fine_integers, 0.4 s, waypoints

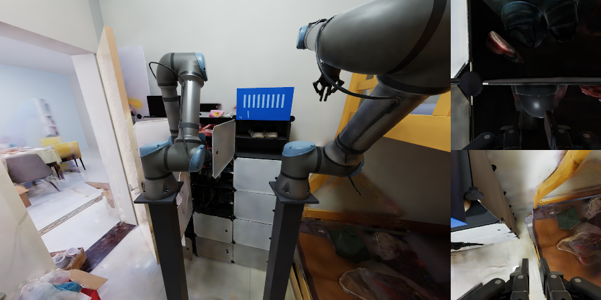R 224 -518 427, 31 -13 -94, -37 -93 0, 16. L 483 46 44, 89 -43 -16, 43 90 0, 30. Camera -562 6 387, 95 0 -30, 0 -100 0
22388,-51769,42721,29761,-5780,5187,1608,48338,4604,4406,3893,16956,-3276,2992

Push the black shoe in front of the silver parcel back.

22385,-51770,42724,29742,-5801,5187,1588,51166,4124,3821,3874,16946,-3281,3020
